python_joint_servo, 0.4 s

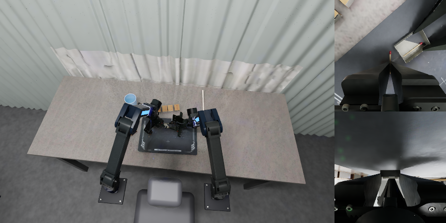R joints 14 151 82 7 -53 -59, 415 -6 17, 5 84 -54, -100 7 0, 31. L joints -19 142 89 -27 12 -162, 417 65 20, 5 -25 -97, -63 -76 17, 1. Camera -100 -21 1161, 48 3 -88, 6 -100 0
right.servo_j([0.248, 2.642, 1.423, 0.114, -0.917, -1.038])
right.gripper.move(0.031)
left.servo_j([-0.332, 2.481, 1.560, -0.471, 0.210, -2.829])
left.gripper.move(0.001)

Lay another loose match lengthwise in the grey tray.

right.gripper.move(0.021)
left.servo_j([-0.338, 2.442, 1.565, -0.492, 0.269, -2.566])
left.gripper.move(0.000)
